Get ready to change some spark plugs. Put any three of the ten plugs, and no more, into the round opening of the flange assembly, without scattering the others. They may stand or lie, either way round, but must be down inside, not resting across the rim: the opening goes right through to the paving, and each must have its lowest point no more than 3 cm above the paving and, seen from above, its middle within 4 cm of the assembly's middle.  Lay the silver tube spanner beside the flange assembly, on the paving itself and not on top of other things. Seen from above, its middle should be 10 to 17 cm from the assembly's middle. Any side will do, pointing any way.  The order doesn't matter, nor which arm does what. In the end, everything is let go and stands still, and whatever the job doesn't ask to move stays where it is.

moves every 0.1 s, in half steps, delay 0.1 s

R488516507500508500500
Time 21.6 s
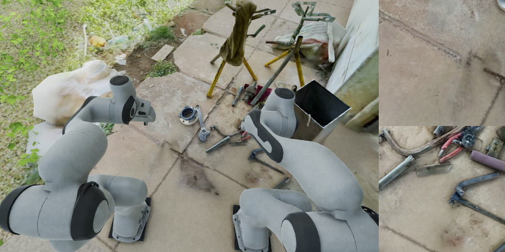C557 R589706376500600501600500492079e582621260 L441705390501600500600499493079e429621274

R475534514500514500500
R461552525500518500494
R459556529500522500494
R461552528500522500500
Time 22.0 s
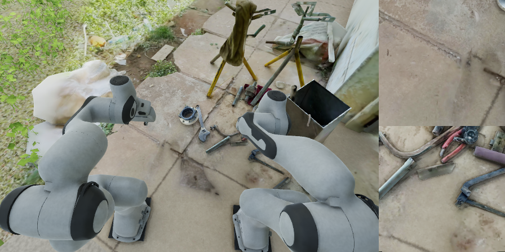C557 R584713379500600501598500480071e581619266 L441705390501600500600499493079e429621274

R461552525500522500500
R461552525500522500500
R461552525500520500500
R461552528500520500494
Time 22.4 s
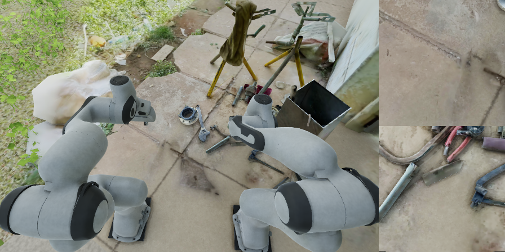C557 R576724384500600500594500465070e580616279 L441705390501600500600499493079e429621274

R459552529500522500494
R460552526500522500500
R462552527500522500500
R462550527500522500500
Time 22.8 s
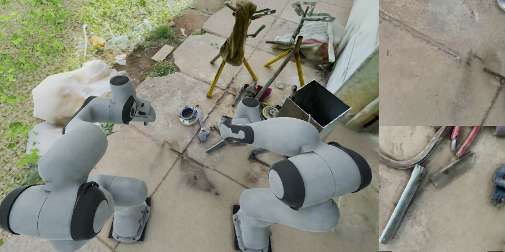C557 R568735389500600500587500450062e579614295 L441705390501600500600499493079e429621274

R462552527500520500500
R462554527502522499494
R465554527502524499494
R464554525500522500500
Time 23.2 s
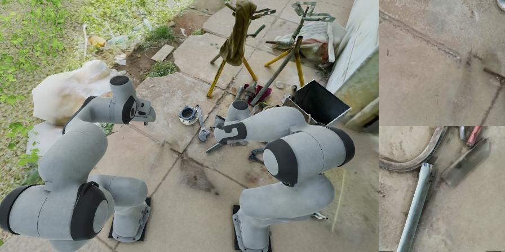C557 R560746393500600500577500436055e579616310 L441705390501600500600499493079e429621274

R466556524500520500500
R471552522500518500500
R476546518500516500500
R484534515500514500500
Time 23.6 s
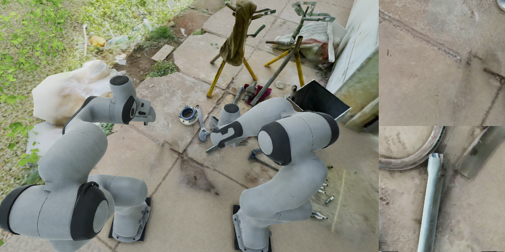C557 R553757398500600500567500425054e579620325 L441705390501600500600499493079e429621274

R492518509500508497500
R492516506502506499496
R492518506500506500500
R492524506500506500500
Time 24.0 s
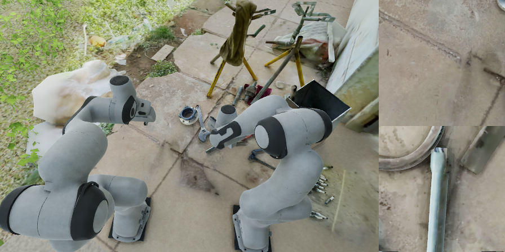C557 R551761399500600500562500421050e579623330 L441705390501600500600499493079e429621274

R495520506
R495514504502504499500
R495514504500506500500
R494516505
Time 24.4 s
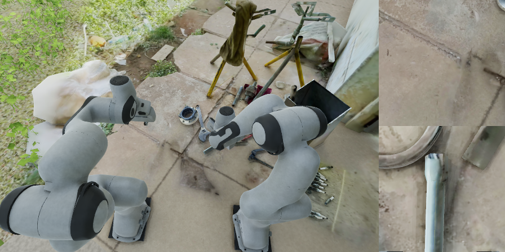C557 R550765400500600500559499419047e578625334 L441705390501600500600499493079e429621274

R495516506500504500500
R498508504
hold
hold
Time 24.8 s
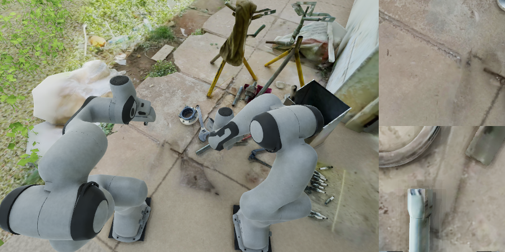C557 R549767400500600499557499418047e578626336 L441705390501600500600499493079e429621274

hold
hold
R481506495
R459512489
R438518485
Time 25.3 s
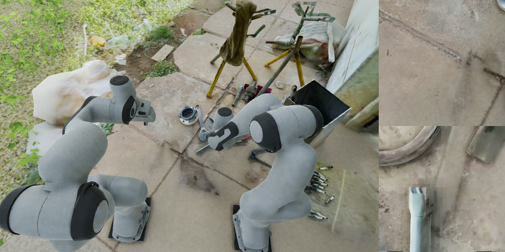C557 R547767400500600500557499418047e577627337 L441705390501600500600499493079e429621274

R437520488
R451530492
R461542492
R480548497
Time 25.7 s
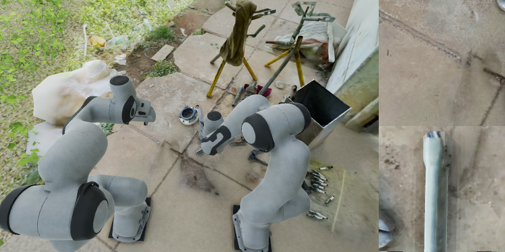C557 R535772397500600499557499418047e571630340 L441705390501600500600499493079e429621274

R494544502
R504532505
R501526502
R497516500
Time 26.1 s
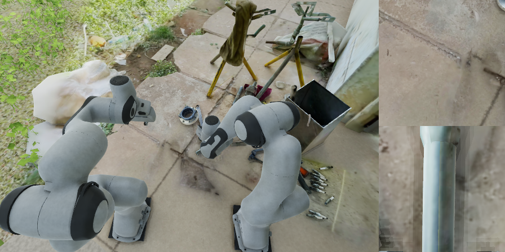C557 R534780397500600499557499418047e568635346 L441705390501600500600499493079e429621274

R497508502
R500502503500500500494
R500502500500500500494
R500502500500500500489
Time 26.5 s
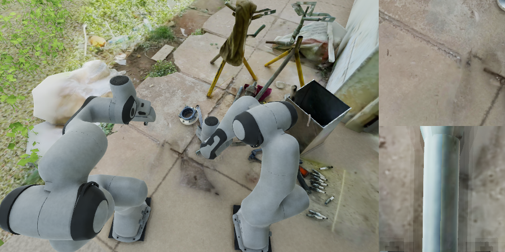C557 R533782397500600500557500418041e567636347 L441705390501600500600499493079e429621274

R500502500500500500489
R500502500500500500489
R500502500500500500489
R498500501500500500494
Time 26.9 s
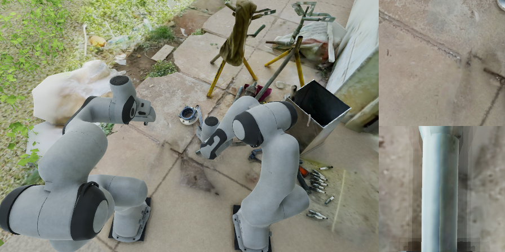C557 R534782397500600499557499418022e567636347 L441705390501600500600499493079e429621274

R498500501500500500489
R500500500500500500494
R500500500500500500494
R500480500500500500494
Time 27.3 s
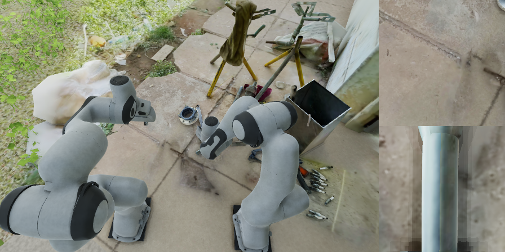C557 R533782397500600500557499418021e567636346 L441705390501600500600499493079e429621274

R500462500500500500504
R500432497
R502418496
R502432496
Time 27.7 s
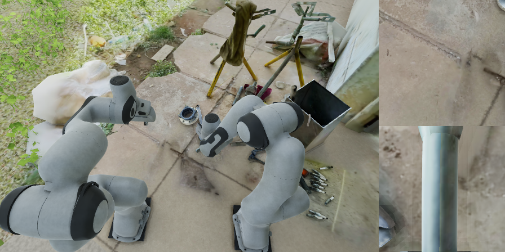C557 R533773397500600500557500418021e569631341 L441705390501600500600499493079e429621274

R502450496
R500482497
R500494497
hold
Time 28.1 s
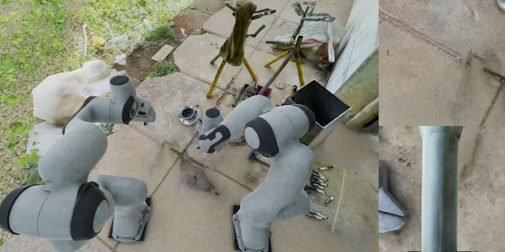C557 R533765397500600500557500418021e572626334 L441705390501600500600499493079e429621274

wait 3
R488498507500484500500
R475496514500468500500
R468498517500464500500
R471500518500464500500
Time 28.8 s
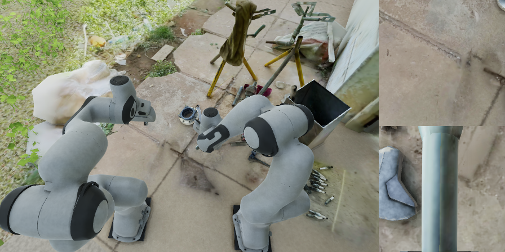C557 R530764398500600500569500427021e571627335 L441705390501600500600499493079e429621274

R474500515500464500500
R472498516499464498500
R471496518499464498500
R471498518500464500500
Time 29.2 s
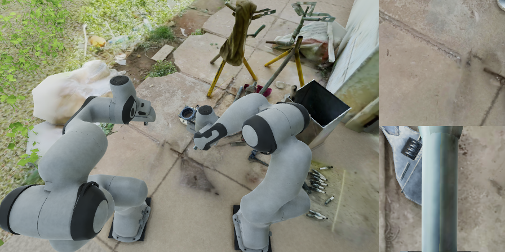C557 R524764401500600500586500449021e571629338 L441705390501600500600499493079e429621274

R472498516500464500500
R472500516500464500500
R471498518499464498500
R471498518499464498500
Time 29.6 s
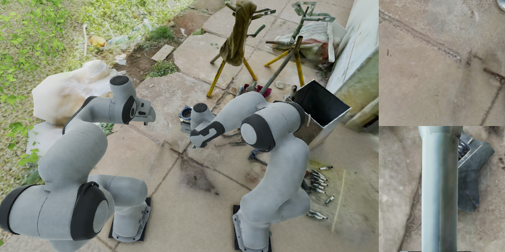C557 R517763405500600500597500475021e570631341 L441705390501600500600499493079e429621274

R472500516499464498500
R474500515500464500500
R477504516500464500500
R477504516500464500500
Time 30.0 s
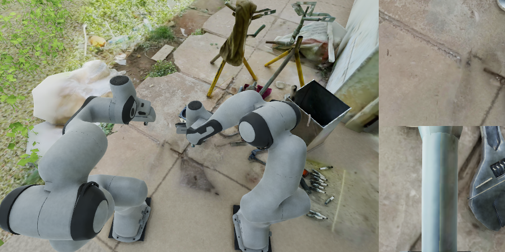C557 R512763408500600500600500502021e569633344 L441705390501600500600499493079e429621274

R477506516499464498500
R475508514499464498500
R477510513500464500500
R480512513500464500500
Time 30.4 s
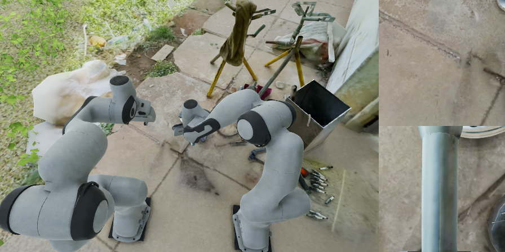C557 R506764410500600500595500530021e569637348 L441705390501600500600499493079e429621274

R478520514500470500500
R471526518500478500500
R468538517500488500500
R474542515
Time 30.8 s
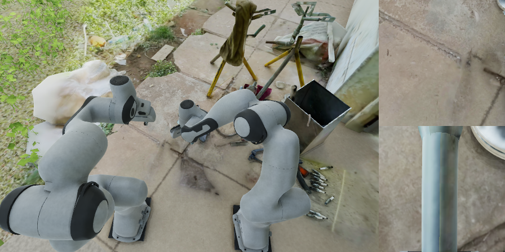C557 R501769413499600500588501548021e567642353 L441705390501600500600499493079e429621274

R483536513
R487528510
R492522506
R494522505
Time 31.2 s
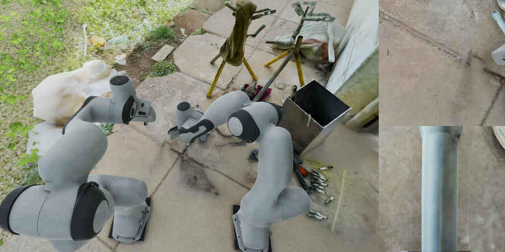C557 R498776415500600500587500549021e564648357 L441705390501600500600499493079e429621274

R494520505
R495512504
R497510502
R497512502
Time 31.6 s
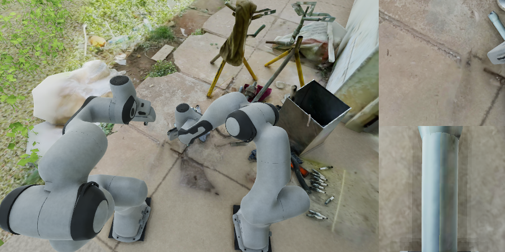C557 R497779416500600500587500549021e563651358 L441705390501600500600499493079e429621274

R497516502
R497514502
R497508502
R498504504
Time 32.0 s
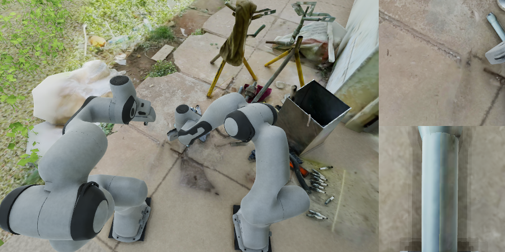C557 R496781416500600500587500549021e562652359 L441705390501600500600499493079e429621274

R498504501
hold
hold
hold
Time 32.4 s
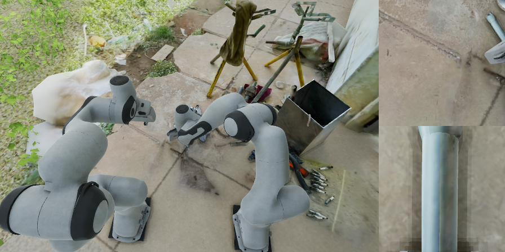C557 R496782416500600500587500549021e562653359 L441705390501600500600499493079e429621274

R501502502500500500523
R500502500500500500523
R500502500500500500517
hold
hold
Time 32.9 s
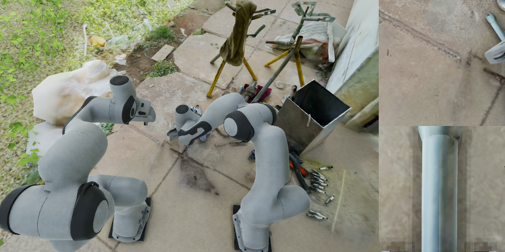C557 R496782416500600500587500549045e562652359 L441705390501600500600499493079e429621274

hold
R500476500
R500452500
R503420498
R505408494
R515410491
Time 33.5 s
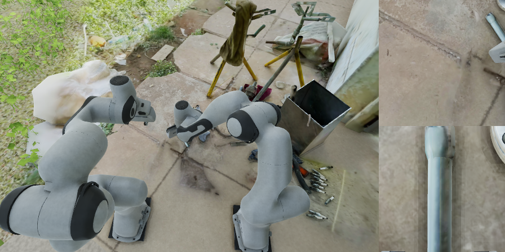C557 R496771417500600501587500549045e564646355 L441705390501600500600499493079e429621274

R527414486
R544436481497488500500
R550452479496474498500
R557474476494468499500
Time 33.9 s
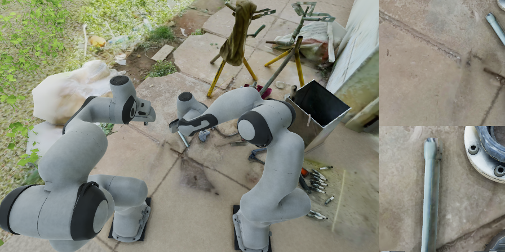C557 R502755415501600500584499554045e569635346 L441705390501600500600499493079e429621274

R562480475494466499500
R568488473496466498500
R566494472498468497500
R565498473497474500500
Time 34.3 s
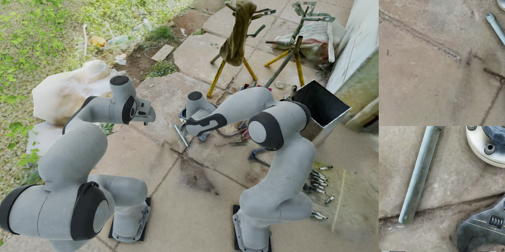C557 R515751410503600498568499574045e576629340 L441705390501600500600499493079e429621274

R568500473498478501500
R567498476498480501500
R568498473500484500500
R565498473500486500500
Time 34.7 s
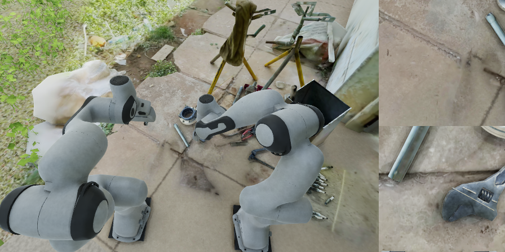C557 R529752406504600498555500584045e580625334 L441705390501600500600499493079e429621274

R566498474501486502500
R566500474500488503500
R566498474500488503500
R565498473500486500500
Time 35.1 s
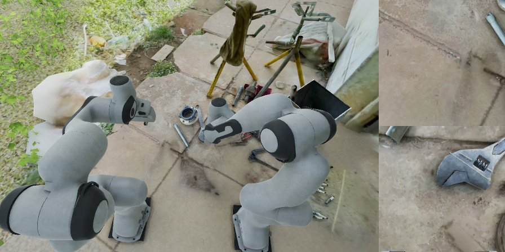C557 R543751401503600498546500589045e581621326 L441705390501600500600499493079e429621274

R565498473500486500495
R566500474500488500495
R567500476500488503500
R566500474500486503500
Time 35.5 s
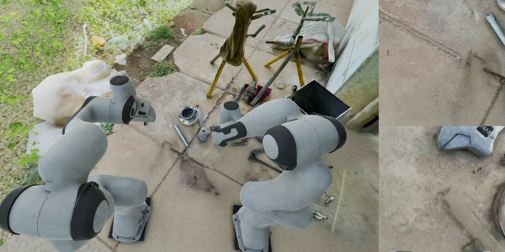C557 R557751396503600499537500593036e581618319 L441705390501600500600499493079e429621274

R568498473501486502500
R566498474500488500500
R566500474500488500500
R567500476498488501500
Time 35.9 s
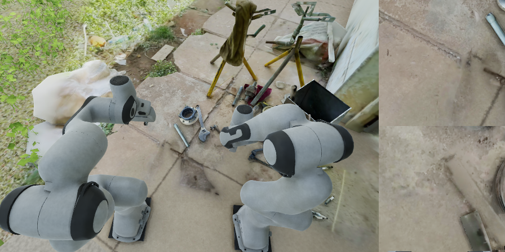C557 R571751391503600499528500596037e580616313 L441705390501600500600499493079e429621274

R569500475501488502500
R566500474501486502500
R566500474501486502500
R566500474498488501500
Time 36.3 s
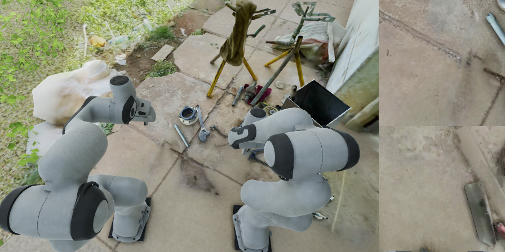C557 R585751387502600500519500598037e581616309 L441705390501600500600499493079e429621274

R567500476500488500500
R566500474500486500500
R566500474500486500500
R568500473498486501500
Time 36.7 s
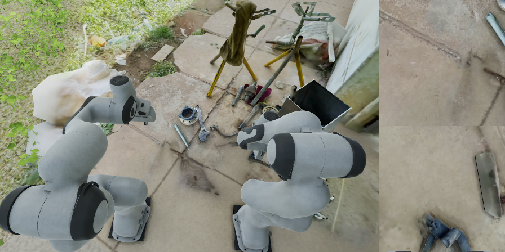C557 R599751382502600500509500600037e582615306 L441705390501600500600499493079e429621274

R568500473500486503500
R566500472501486502500
R565500470500486500500
R561500468500486500500
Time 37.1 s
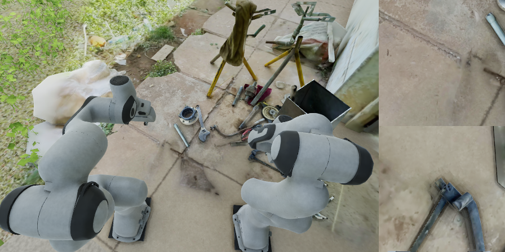C557 R613751377501600500499500600037e585615305 L441705390501600500600499493079e429621274

R563500467500486500500
R563498464500484500496
R562500462498484501500
R559500462498484501500
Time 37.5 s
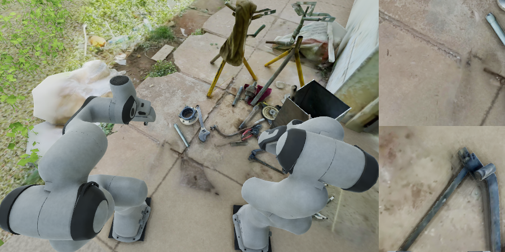C557 R626751370501600500488500599033e587615303 L441705390501600500600499493079e429621274

R558500460498486501505
R557500459498488501500
R557500459500488503500
R556500454501488502500
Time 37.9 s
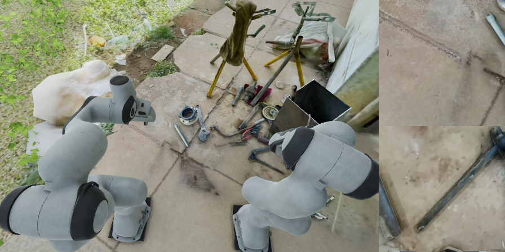C557 R638751362501600500478500597031e590615302 L441705390501600500600499493079e429621274

R553502451500488500500
R551502451498488501500
R547502449498488504500
R545502447498488504500
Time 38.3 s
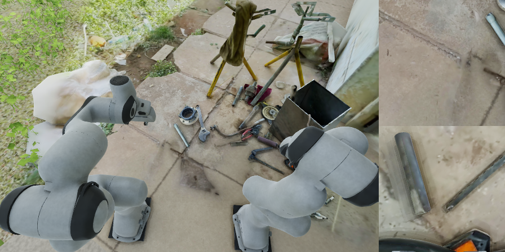C557 R650751352500600500469500595031e593615300 L441705390501600500600499493079e429621274

R543500444498490504500
R544502446496492511500
R545504447493492518500
R551504451493494520500
